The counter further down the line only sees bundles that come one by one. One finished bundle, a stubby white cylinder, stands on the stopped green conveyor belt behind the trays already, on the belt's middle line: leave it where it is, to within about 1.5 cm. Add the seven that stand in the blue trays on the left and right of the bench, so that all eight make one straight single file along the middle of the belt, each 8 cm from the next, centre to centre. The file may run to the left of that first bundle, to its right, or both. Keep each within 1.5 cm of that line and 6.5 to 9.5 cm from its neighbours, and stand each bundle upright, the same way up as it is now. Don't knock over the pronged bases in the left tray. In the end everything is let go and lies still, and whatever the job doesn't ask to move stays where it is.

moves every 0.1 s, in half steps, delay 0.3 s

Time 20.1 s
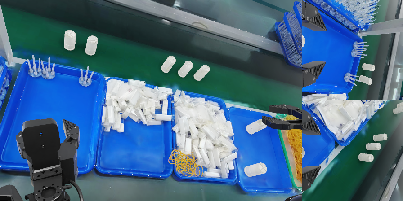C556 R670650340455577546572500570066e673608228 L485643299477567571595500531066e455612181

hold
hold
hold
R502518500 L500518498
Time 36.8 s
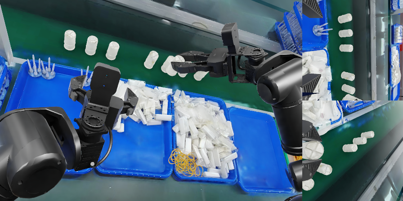C556 R568643377440571536552500585038e647609283 L517636336510557581599500488108e448615226

R417534569
R427556556
R436570550
R456582531
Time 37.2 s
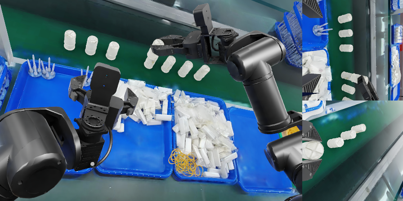C556 R552649392440571537552500585038e630606293 L517636336510557581599500488108e448615226

R471582517
R487574506
R494564499
R496544499
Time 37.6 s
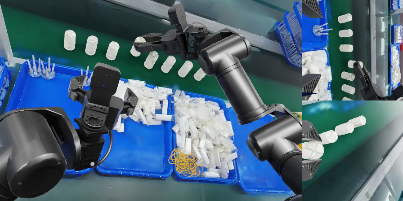C556 R542664400439570537552499586038e617604297 L517636336510557581599500488108e448615226

R498534500
R496514501
R496502499e501492506
Re503494505
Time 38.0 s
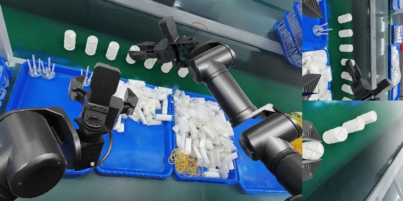C556 R542675400439571537552500586038e612604297 L517636336510557581599500488108e448615226

hold
hold
hold
R502500502500500498529
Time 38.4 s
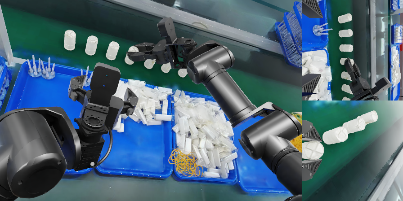C556 R541675400439570536552500586038e611603298 L517636336510557581599500488108e448615226

R502500502500500500529
R500500500500500500525
R496500499500500500511
hold
hold
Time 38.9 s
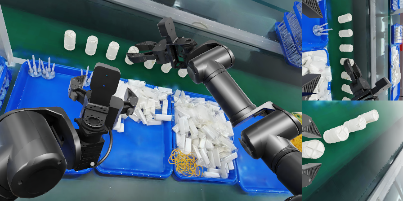C556 R542676400440571537552500586063e611603298 L517636336510557581599500488108e448615226

R496498499
R496498499
R496474499
R496448499
R502416502502502502500
R506400499502506502500
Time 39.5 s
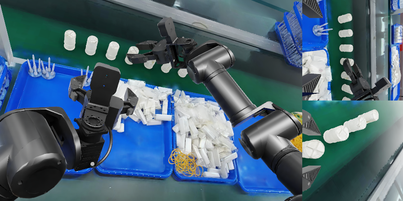C556 R542675399440571536552500586066e613603298 L517636336510557581599500488108e448615226

R516392491502510502508
R524390482504512503508
R546406470504516503511
R559420455503516505508
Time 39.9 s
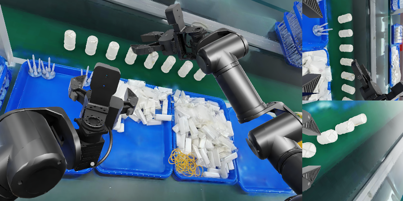C556 R543656398441571539555500583068e620604297 L517636336510557581599500488108e448615226

R575446444501516504511
R584462438501518504509
R589484434502518502510
R587496432502518502507
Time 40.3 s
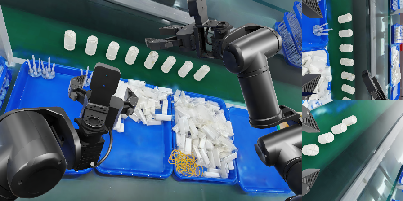C556 R555639390445569547565500576080e629609291 L517636336510557581599500488108e448615226

R587506432502518502500
R587508434502516502500
R577514441500512502500e545526427
R568514449500510502500e544518433
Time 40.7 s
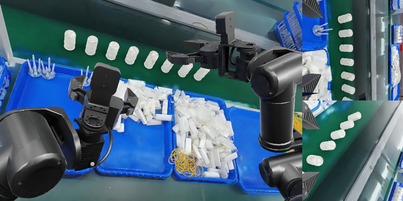C556 R574637375452568556575499566090e639618277 L517636336510557581599500488108e448615226

R555522463500508500500
R540528470500506500500
R521520483
R509508495
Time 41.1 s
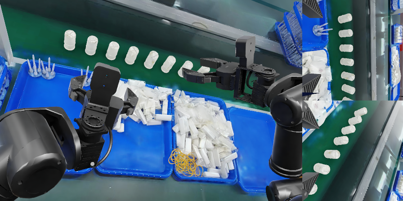C556 R586640367455567559579500561090e644622266 L517636336510557581599500488108e448615226

hold
hold
hold
hold
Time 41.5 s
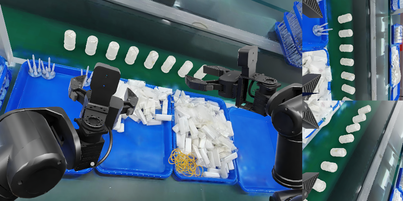C556 R588642365455567559580500560090e646623261 L517636336510557581599500488108e448615226

hold
hold
hold
hold
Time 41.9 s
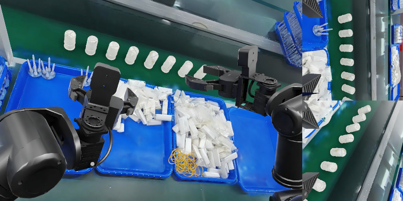C556 R588642365455567559580500560090e646623261 L517636336510557581599500488108e448615226

hold
hold
hold
hold
